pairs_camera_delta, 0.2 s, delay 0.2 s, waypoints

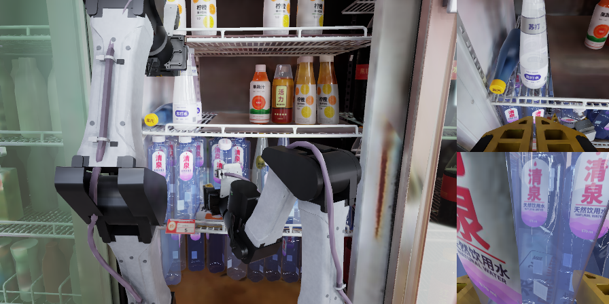R -14 91 854, -21 -42 88, 98 -9 19, 60. L -119 -162 628, 4 12 99, 100 1 -4, 0. Camera 651, 0 -97 -22

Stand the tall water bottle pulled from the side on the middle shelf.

R: position x=-10 y=-38 z=+3 rotation rx=-4.6 ry=-1.5 rz=+1.9 grip=-30 | L: position x=+0 y=+0 z=+1 rotation rx=+0.4 ry=+0.3 rz=+0.1
